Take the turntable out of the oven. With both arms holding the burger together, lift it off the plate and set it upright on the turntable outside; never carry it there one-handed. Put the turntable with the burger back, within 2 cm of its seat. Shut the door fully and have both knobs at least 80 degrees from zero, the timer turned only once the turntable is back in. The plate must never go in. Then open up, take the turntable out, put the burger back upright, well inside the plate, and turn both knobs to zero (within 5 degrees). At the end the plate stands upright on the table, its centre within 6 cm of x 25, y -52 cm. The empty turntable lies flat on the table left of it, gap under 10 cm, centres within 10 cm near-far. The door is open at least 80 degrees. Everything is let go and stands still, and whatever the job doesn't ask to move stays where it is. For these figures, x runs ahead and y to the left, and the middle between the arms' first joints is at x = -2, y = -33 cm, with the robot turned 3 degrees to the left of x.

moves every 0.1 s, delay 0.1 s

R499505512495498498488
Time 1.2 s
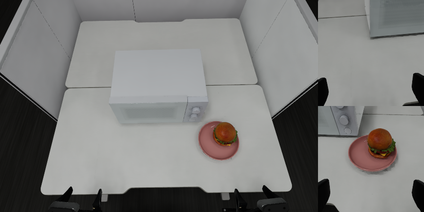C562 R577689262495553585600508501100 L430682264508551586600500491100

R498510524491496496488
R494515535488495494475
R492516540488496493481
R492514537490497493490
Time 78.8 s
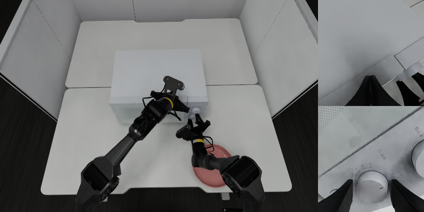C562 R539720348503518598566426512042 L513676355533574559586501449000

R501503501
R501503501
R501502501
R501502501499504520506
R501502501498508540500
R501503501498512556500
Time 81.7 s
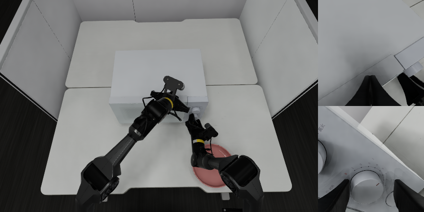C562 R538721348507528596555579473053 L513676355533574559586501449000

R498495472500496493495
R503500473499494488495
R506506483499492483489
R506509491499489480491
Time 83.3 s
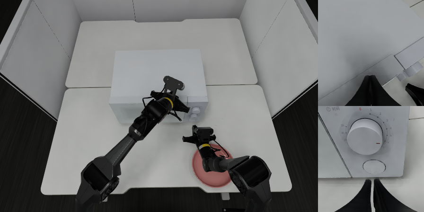C562 R540732339488543589598520504002 L513676355533574559586501449000

R496514526499495492500
R497511525499497495500
R498509523499498497500
R499508521499499497500
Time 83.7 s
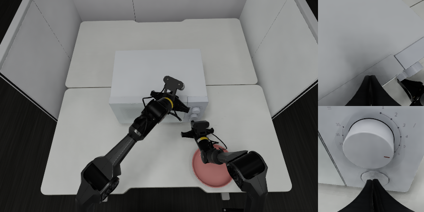C562 R539735348487545588599513508000 L513676355533574559586501449000

R500507513499499497500
R502504507
R504501492
R506499480
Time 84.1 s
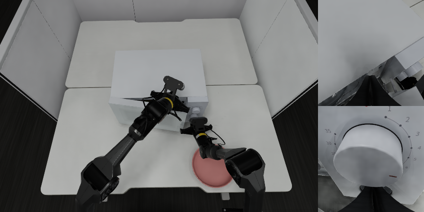C562 R538737352486547587599513509000 L513676355533574559586501449000

R510493476499503504500
R512484477499506510500
R513477482499510515500
R513476485498511517500
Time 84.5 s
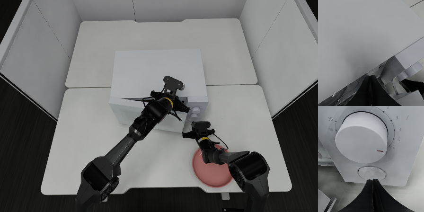C562 R540735345487548587598517505000 L513676355533574559586501449000

R513478486497511517500
R513480485495511517500
R512485485495510515500
R512488486495509514500
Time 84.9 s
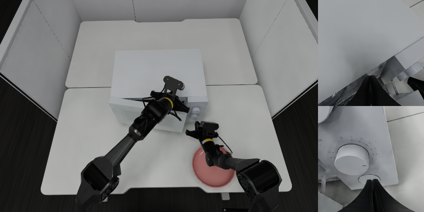C562 R543726342489547588593537492000 L513676355533574559586501449000

R509494490496505508500
R505499492497502504500
R504502494
R503503495
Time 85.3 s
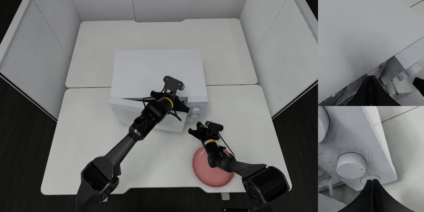C562 R544723340489548587588546486000 L513676355533574559586501449000

R503503495
R503503495
R503502496
R502501498
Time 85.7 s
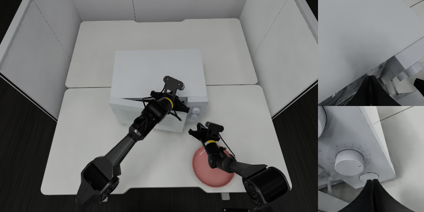C562 R545724339489549586588546485000 L513676355533574559586501449000

hold
hold
hold
L500511497
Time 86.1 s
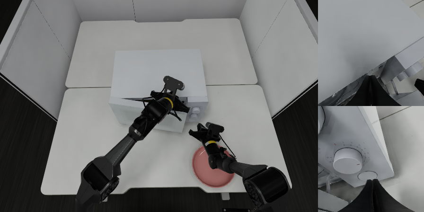C562 R545724339489550586588545485000 L513676355533574559586501449000

L500523495
L500525488
L500521483
L499510477501499499500
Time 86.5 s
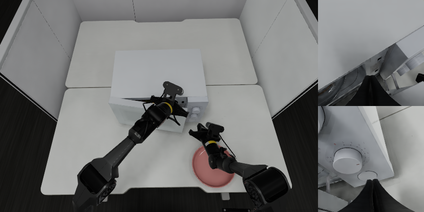C562 R545724339489550586588545485000 L512682352534574558586501449000

L498506473
L495507466499498501500
L491507461
L492506468
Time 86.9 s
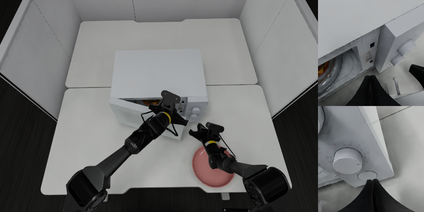C562 R545724339489549586588545485000 L511683342534573559587500450000

L489505468499498501500
L486504466500497501500
L483502462500497501500
L489500474
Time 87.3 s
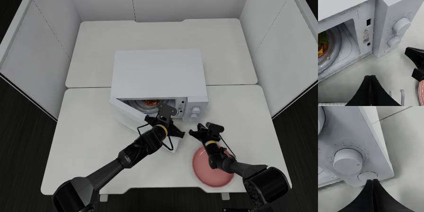C562 R545724339489549586588545485000 L506684331532575559588500452000

R491500501499502504514 L486500475501498500500
R482501501498503508507 L482500472501497501500
R475502502497505511500 L477501466500497501500
R480503502497504509500 L484500477
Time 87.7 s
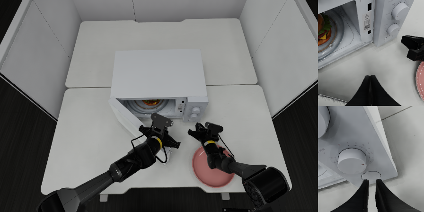C562 R542724339489549586586548484006 L501684321531574560589500454000

R477504502497505511500 L479501478500497501500
R473504503497506513500 L474502475500497502500
R466504503496507515500 L468503470500496502500
R476503503497505511500 L477502479501497503500
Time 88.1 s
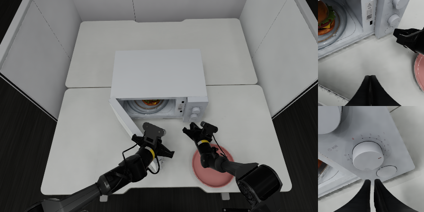C562 R535724340488549586579557479004 L494684312531574560590498456000

R476503503497506512506 L475502481501497503500
R473503503497507514506 L470502480500497503500
R467503503496507516500 L464502477500496502500
R464503504496508517505 L460502477500496502500
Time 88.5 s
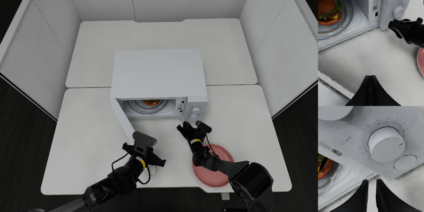C562 R527724342487549586570566473009 L486683305530573561591499458000

R462503504496509518505 L458504478500495503500
R466503503496508516500 L462504482500496504500
R465503502496509517500 L460504484499496504500
R463503502496509518500 L458504485499496503500
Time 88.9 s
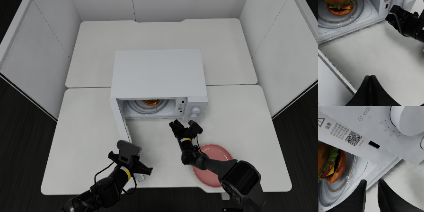C562 R516724344486548586555577466014 L474683298528573562592499461000

R469503501497508515500 L465504488499497503500
R466503500496508517500 L464504490499497503500
R462503501496510519500 L461504491499497503500
R455502500495511523500 L458504492499497503500
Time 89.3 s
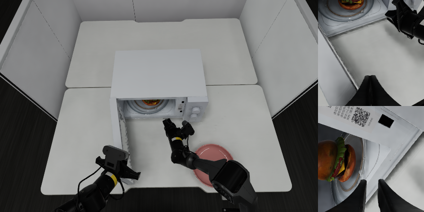C562 R505724345486547587538584461014 L463683295526573563593498463000

R453503499495511524500 L459505493499497503500
R457506503495510521500 L465505494499498503500
R462508509495508518500 L469505496499499503500
R476508507496505512500 L482503498
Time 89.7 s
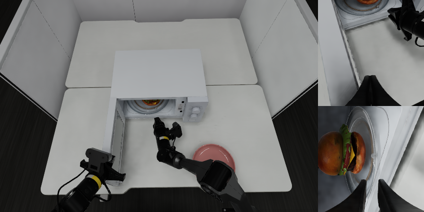C562 R491724348485546588512589456014 L450683293522573564595500468000

R485510511497503507500 L492492499
R489513514498501503500 L499484499
R490514516 L498479500500500501500
R493512511 L499480499
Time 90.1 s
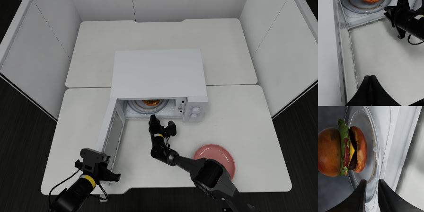C562 R486726352485545588504589455014 L447681293522573564595500467000

R496508505 L500484499
R496506500 L501487500
R495505499 L500488501
R495505499 L500489501
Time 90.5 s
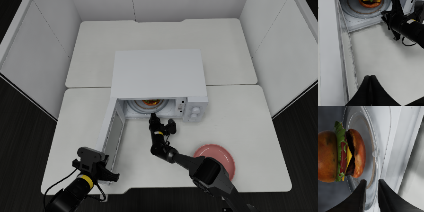C562 R487727355486545588504589455014 L447676292523573564594500467000

R495504499 L499489500
R496504498 L500490501
R497503499 L499493501
R498502499 L499496502
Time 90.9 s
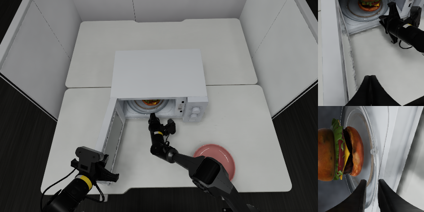C562 R486728355485546587504589454014 L448672292523572565594499467000

L498499502
L498500502
L498500502
L498500502
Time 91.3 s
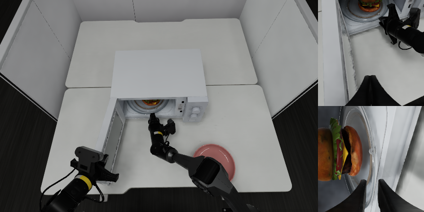C562 R486728355485547587504588453014 L448672292523572565594499467000

L499500502
hold
hold
hold
